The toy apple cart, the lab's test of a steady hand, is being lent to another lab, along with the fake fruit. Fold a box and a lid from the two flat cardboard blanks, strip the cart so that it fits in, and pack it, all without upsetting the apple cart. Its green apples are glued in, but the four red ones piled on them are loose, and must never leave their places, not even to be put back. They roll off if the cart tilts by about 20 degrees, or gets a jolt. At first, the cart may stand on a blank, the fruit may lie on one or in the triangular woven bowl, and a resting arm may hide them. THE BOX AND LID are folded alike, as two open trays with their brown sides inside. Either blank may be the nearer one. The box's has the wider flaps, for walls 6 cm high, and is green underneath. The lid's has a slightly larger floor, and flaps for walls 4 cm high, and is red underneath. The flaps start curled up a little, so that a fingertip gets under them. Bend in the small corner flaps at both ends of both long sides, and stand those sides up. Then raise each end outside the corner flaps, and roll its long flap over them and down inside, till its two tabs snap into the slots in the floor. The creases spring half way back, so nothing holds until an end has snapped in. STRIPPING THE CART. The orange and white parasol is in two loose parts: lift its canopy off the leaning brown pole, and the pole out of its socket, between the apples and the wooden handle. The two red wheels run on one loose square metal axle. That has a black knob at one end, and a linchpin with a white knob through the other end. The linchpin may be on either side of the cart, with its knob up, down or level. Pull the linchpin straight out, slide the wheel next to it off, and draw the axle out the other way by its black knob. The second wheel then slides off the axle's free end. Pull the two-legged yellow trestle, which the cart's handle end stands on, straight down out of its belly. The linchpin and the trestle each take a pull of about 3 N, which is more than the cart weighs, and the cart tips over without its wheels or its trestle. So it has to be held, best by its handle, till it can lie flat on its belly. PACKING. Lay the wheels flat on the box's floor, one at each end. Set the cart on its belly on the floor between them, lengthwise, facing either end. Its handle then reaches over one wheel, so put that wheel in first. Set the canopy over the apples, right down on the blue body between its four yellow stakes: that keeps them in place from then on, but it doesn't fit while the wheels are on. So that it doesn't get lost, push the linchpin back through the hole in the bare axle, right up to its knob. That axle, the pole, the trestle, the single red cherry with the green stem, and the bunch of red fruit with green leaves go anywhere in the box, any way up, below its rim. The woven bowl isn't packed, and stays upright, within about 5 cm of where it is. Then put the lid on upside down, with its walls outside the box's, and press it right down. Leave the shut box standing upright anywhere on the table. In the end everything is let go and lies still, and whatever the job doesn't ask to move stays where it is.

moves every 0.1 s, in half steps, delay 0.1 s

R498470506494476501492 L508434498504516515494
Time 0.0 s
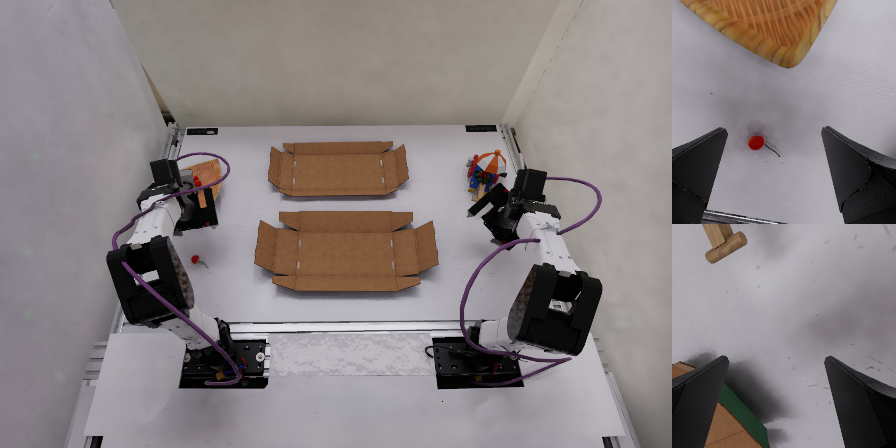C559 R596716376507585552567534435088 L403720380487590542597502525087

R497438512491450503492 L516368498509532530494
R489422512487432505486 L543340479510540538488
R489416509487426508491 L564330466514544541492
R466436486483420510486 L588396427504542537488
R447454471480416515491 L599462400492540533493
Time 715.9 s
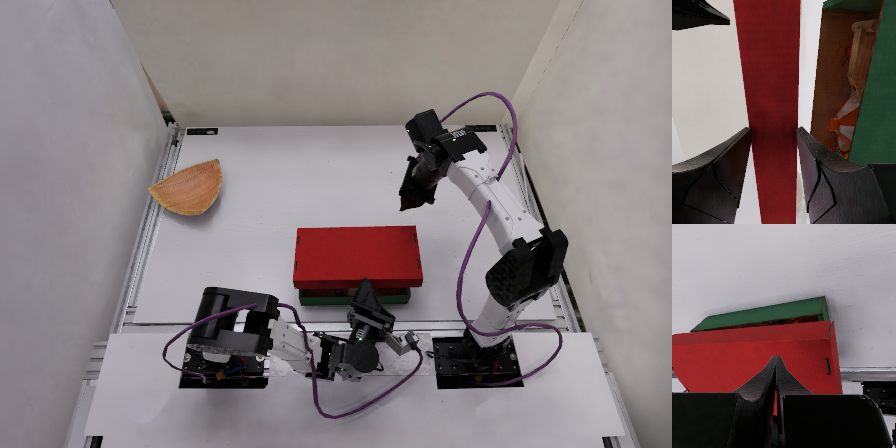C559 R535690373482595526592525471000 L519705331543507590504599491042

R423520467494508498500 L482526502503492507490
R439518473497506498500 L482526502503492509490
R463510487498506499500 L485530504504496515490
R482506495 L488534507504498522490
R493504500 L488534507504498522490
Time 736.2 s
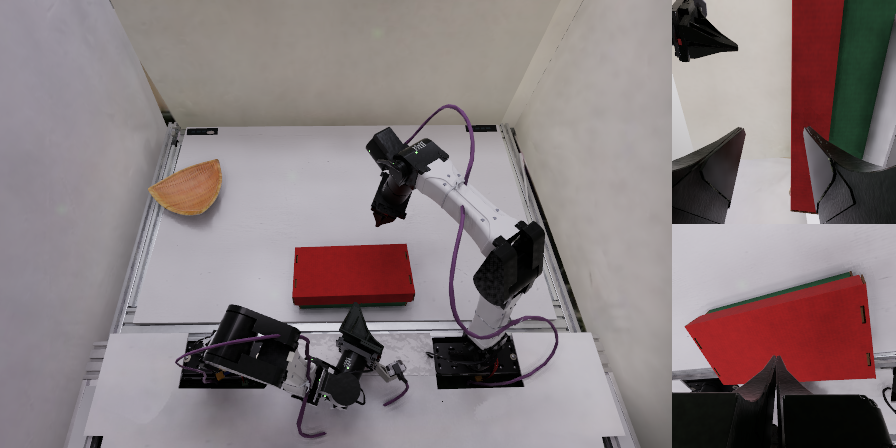C559 R524695367486597521592520467000 L511709319546502589502600496055

L463422501502514501500
L464420502500516500500
L468420500500518500500
L468426500502520504500
L450446510493510496500
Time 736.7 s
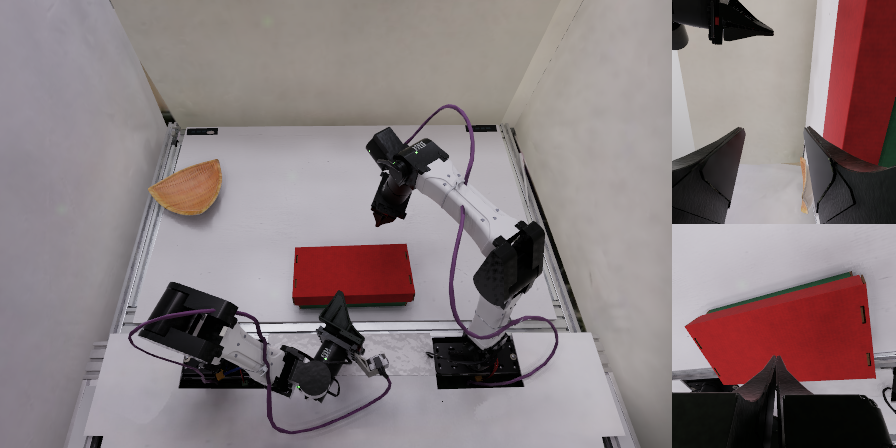C559 R524695367486597521592520467000 L503693320552501585506600495055

L432464519485500487500
R488500489507486500500 L428470524471502478500
R473500479515470503500 L433470524465506474500
R464514468516460501500 L429480527460508473500
R461528461516454498500 L427484525456508475500
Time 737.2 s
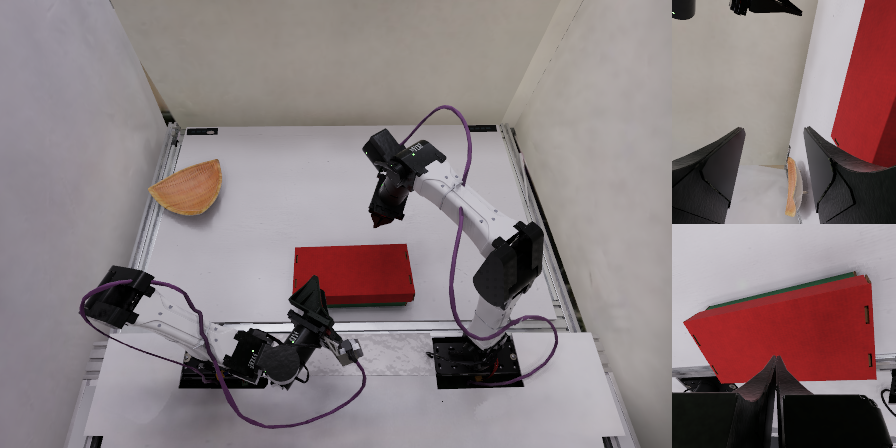C559 R521696364484596522595521476000 L490684324556505583522595479055

R464534461515454496500 L424494530454500476500
R465538466515454496500 L419500534452492477500
R465546466513454495500 L420508535452486477500
R465552466512454493500 L421512534451482476500
R465558466510456492500 L414514538445474467500
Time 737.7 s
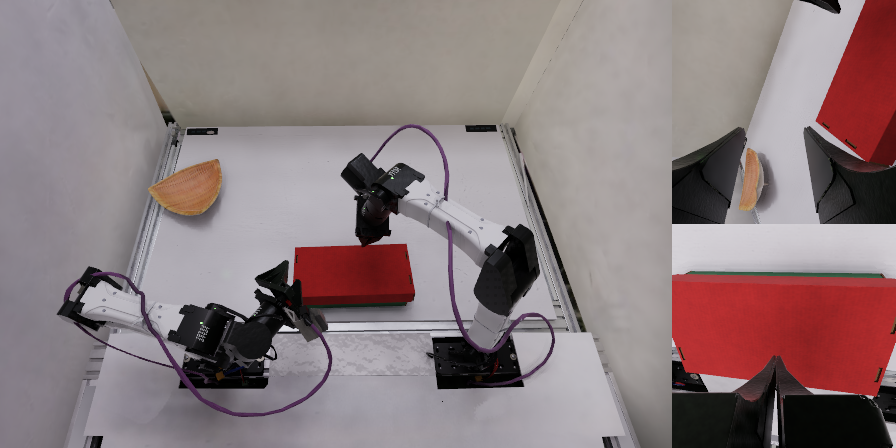C559 R514703356483596520598517501000 L477681330556516581538582458055

R464564468508456491500 L408510544439468458500
R469570471508456491500 L408508544439462451500
R472578476508454491500 L416508538442460446500
R484574484507460493500 L435512531446456441500
R490564493506466495500 L449512528448452438500
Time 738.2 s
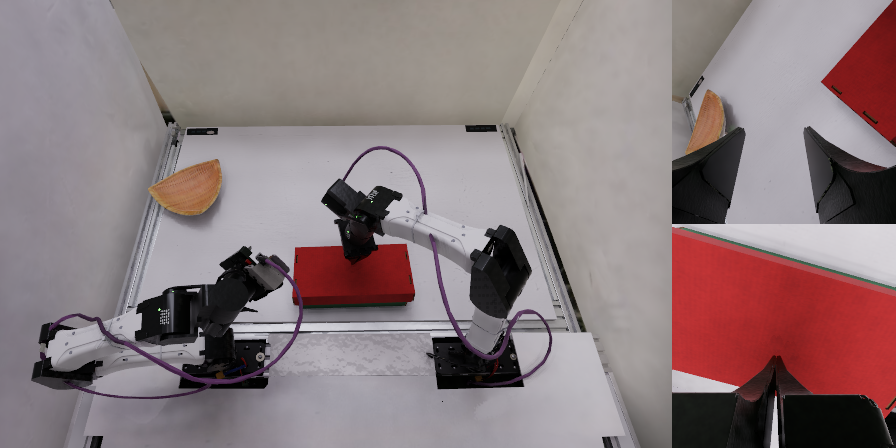C559 R508714348482597519595512530000 L455684342533534588573550453055

R496548502507478497500 L457502531455446428500
R497540505506486499500 L462492537462444421500
R502538504503492499500 L465492541474456432500
R503538502501494498500 L464494546485468444500
R504534501 L477492540494490462500
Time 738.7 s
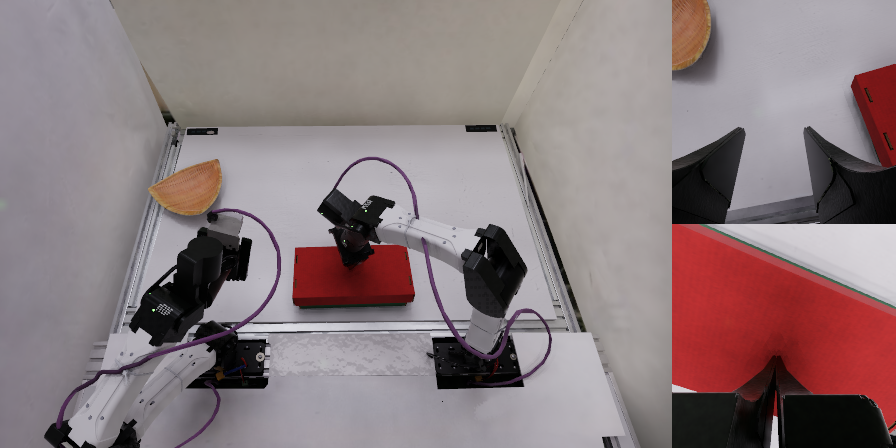C559 R507718349480596520592512537000 L438689349506549587599511487055

R506530499 L493490539504506476500
R508478503501512503500 L513484531509518487500
R510430507500528510500 L520482523512520493500
R518406512499540512500 L519478518512516496500
R520388516499546516500 L512478518511510498500
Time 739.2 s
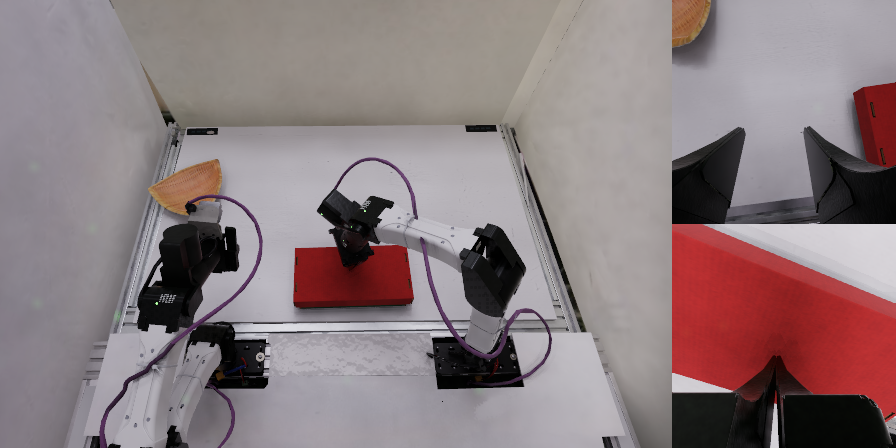C559 R506715349480596520594513532000 L437690352512551585599499487055

R535394524496548517500 L507484514507506500500
R548412525490548515500 L504490512504504501500
R558432532488548511500 L501488513
R561442534486546510500 L502486511506502502500
R560454540486546507500 L502486511506502502500
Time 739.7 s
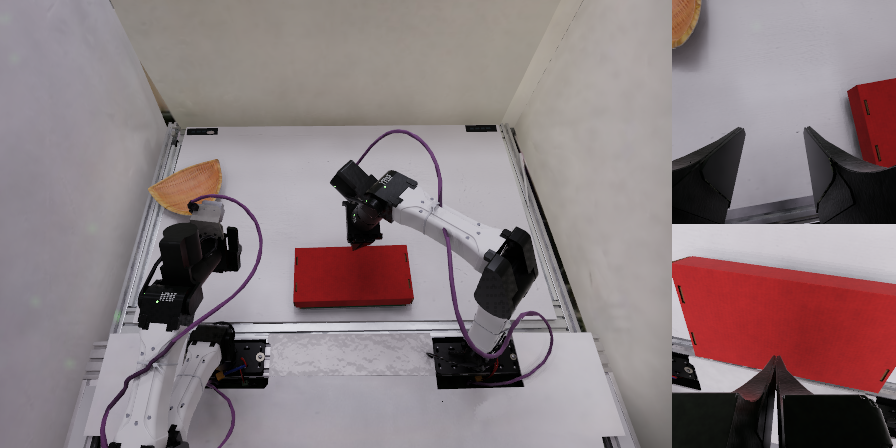C559 R511700356479595524598520505000 L437690352513552584599498485055

R557464544486546507500 L500484510506502502500
R555468544486546507500 L499484512506500502500
R555474544483544508500 L499484512506502502500
R546480536484538506500 L500484510506502502500
R539484529487532505500 L500482510509502501500
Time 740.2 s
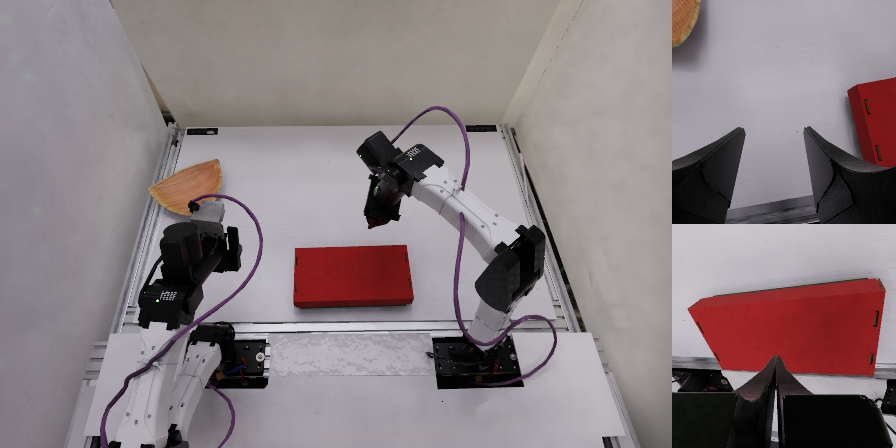C559 R521692367482595525594524477000 L437691352513553584599498485055

R524492511489520505500 L500482510509502501500
R512498501491512503500 L500482510509502501500
R507502497493506503500 L500482510509502501500
R504504498493504503500 L500482510509502501500
R507512497494504498500 L500482510509502501500
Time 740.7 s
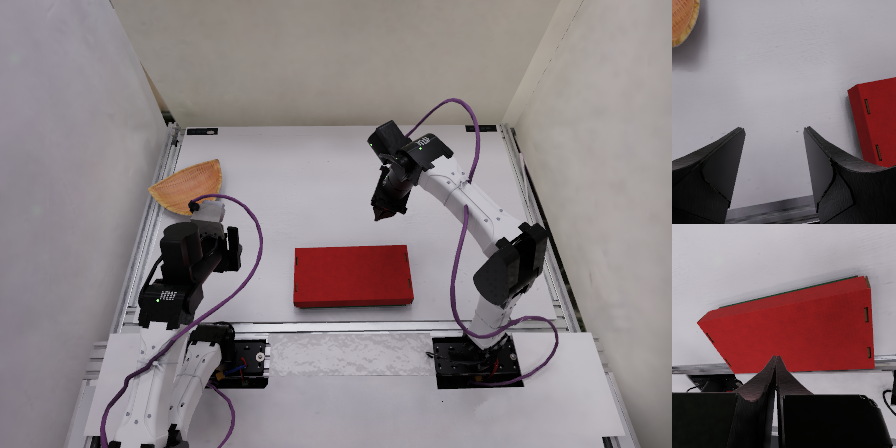C559 R524690368483596524592524470000 L437691352513553584599499485055

R512522493495504494500 L500482510509500501500
R511522495495504494500 L500482510507500500500
R511520495495502494500 L499484509507500500500
R511520495493502496500 L500486507
R509520494493502496500 L500488507
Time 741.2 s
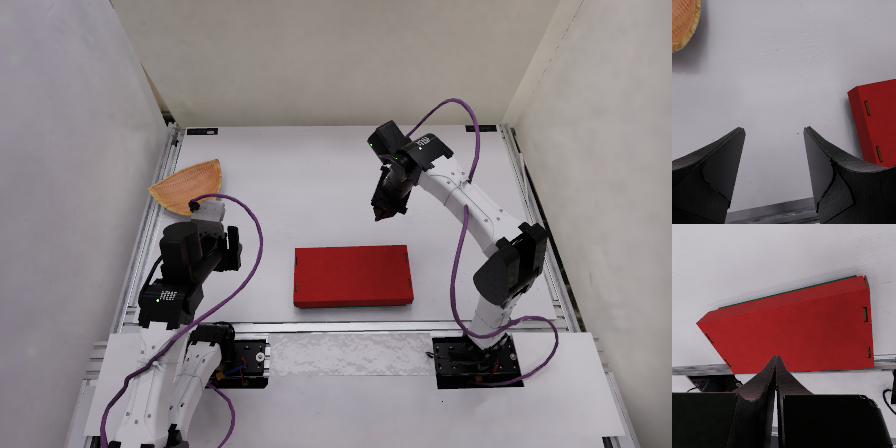C559 R524690368484596524592523469000 L438690352514551585599499484055

R509520494493502496500 L499488504
R509520494493502496500 L499488504
R509520494493502496500 L499488504
R509520494493502496500 L499488504
R509520494493502496500 L499490504
R508518496495502497500 L499488504
R507510497 L499490504
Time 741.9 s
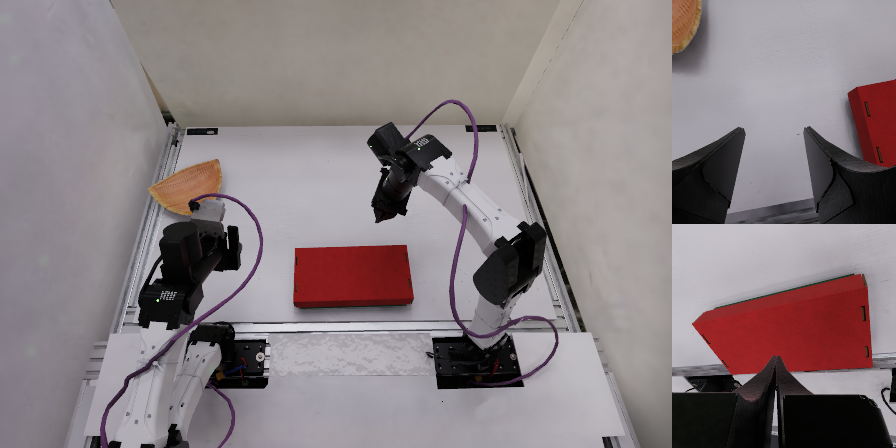C559 R524693367485597521593521468000 L438690353514551585599499484055

R504504501 L499490504
R502498504 L499490504
R502498504 L499490504
R502498504 L499490504
R502498504 L501490503
R502498504 L501492503
R502498504 L499492502
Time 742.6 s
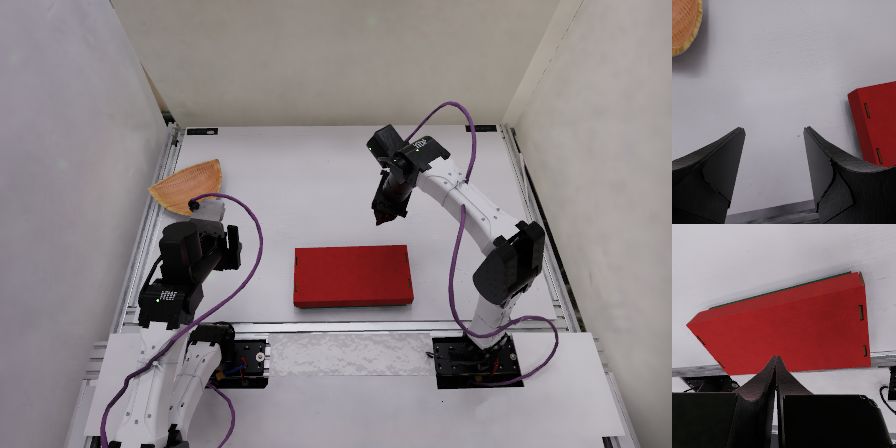C559 R525693367486597521593520468000 L438689353514550585599499484055

R502498504 L499492502
R502498504 L499494502
R502498504 L500494500
L502494501
L502494501
L500494500
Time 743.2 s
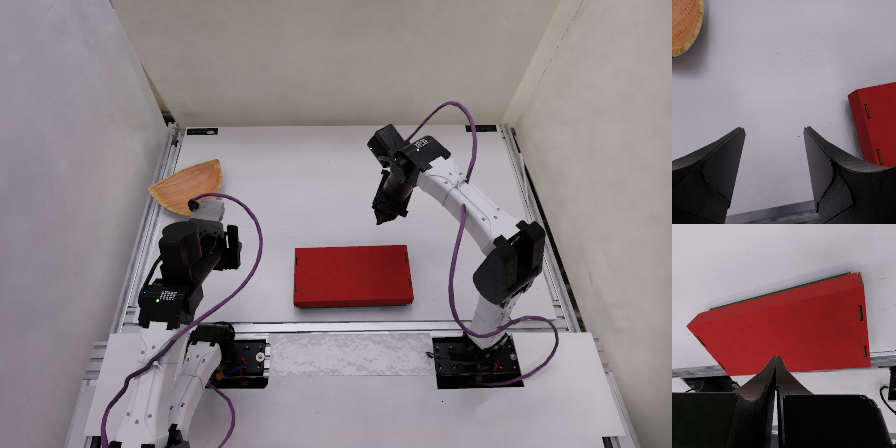C559 R525693367486597521592520468000 L437689353514550585599499485055

L500494500
L500494500
L502494501
R504482508503498502535 L502494501501500498515
R507470514504496505535 L500494500501500498515
R509468516505496506529 L500494500500500500511
R508462513504494508537 L500494500
R507464504501492506535 L502494501
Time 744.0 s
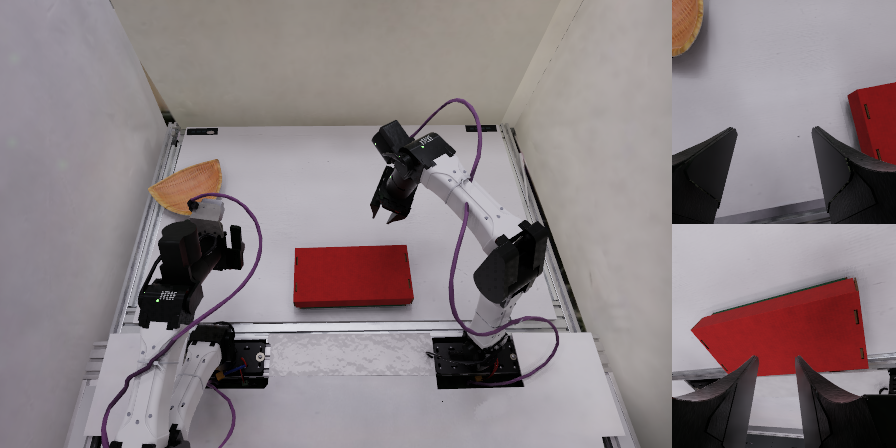C559 R527691370486596523592522466043 L437689353514550585599499485070

R508462503501492506526 L502494501
R508464503499492504500 L502494501
R509472501498492503500 L502494501
R504480498498492503500 L502494501
R499486494498492503500 L500494500
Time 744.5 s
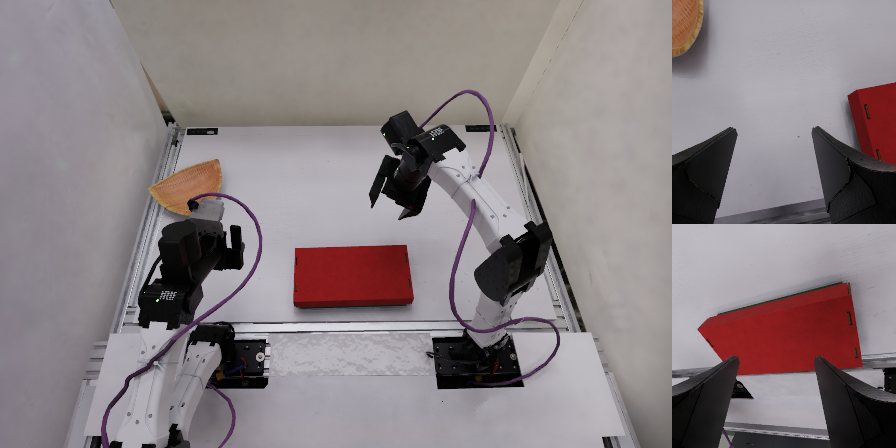C559 R530687372485596524591523466069 L437689353514550586599499485070

R495488494498492503500
R492488494498492503500
R493492493497494501500
R496498492
R497502491497496498500
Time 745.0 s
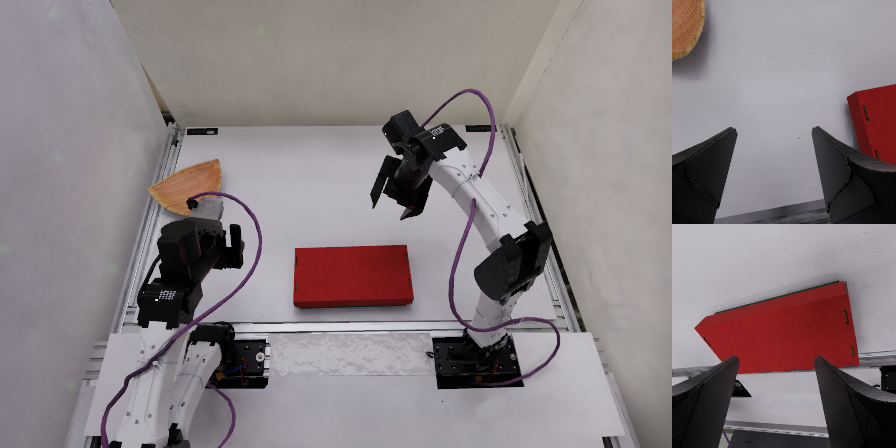C559 R530688371485596523592522467069 L437688353514549586599499485070

R497502491
R497502491
R497502491
R497502491
R497502491
R497502491
R497502491
R497502493
R497502493
R497502493
R497502493
R497502493
R497502493
R499502494
hold
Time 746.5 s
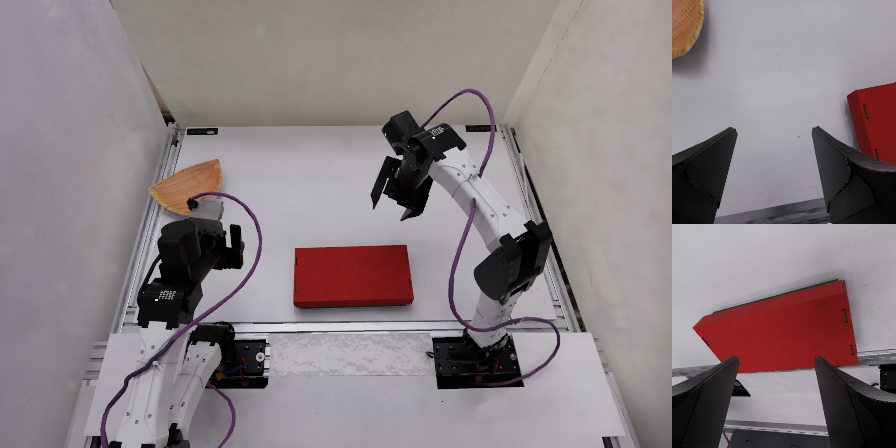C559 R531688371485596522592521466069 L437688353514550585599499484070

hold
hold
hold
hold
hold
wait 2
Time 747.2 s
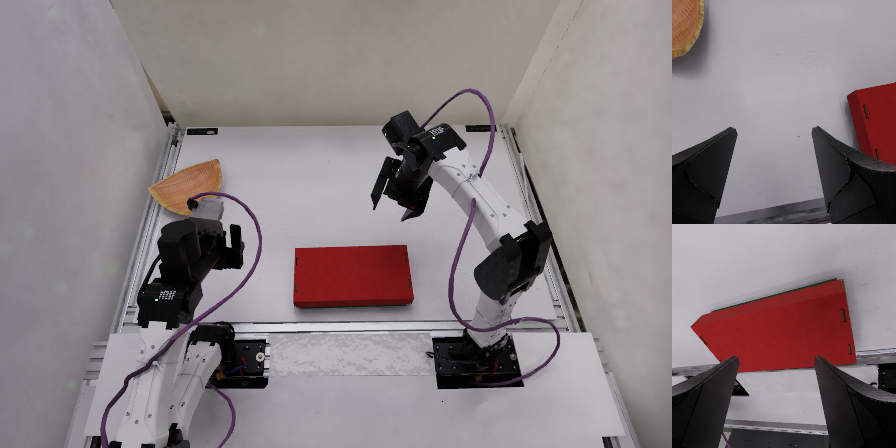C559 R531688371486597521592521467069 L437688353514550585599499484070

hold
hold
hold
hold
hold
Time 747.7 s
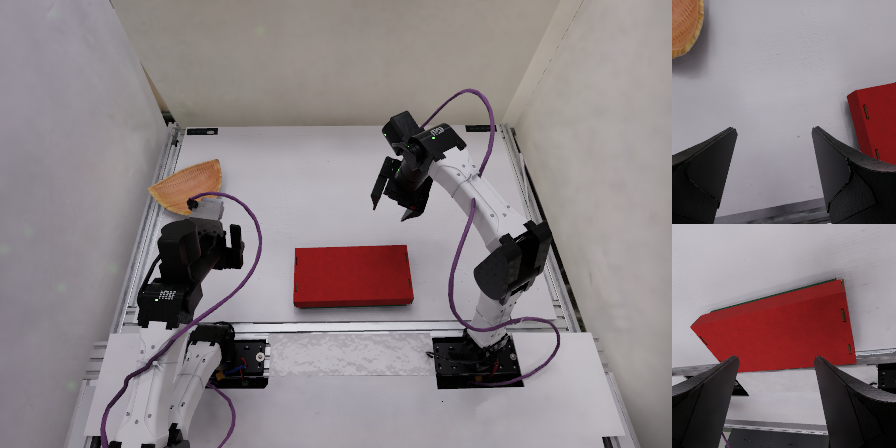C559 R531688371486597521592521467069 L437688353514550585599499484070

hold
hold
hold
hold
hold
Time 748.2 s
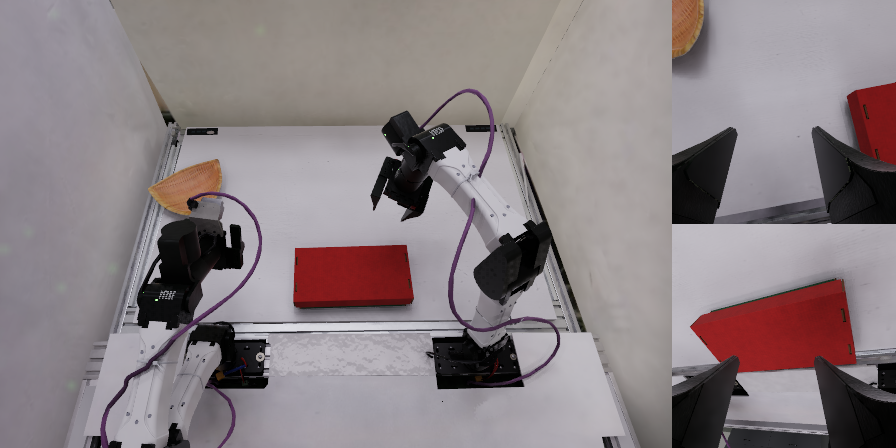C559 R531688371486597521592521467069 L437688353514550585599499484070

done
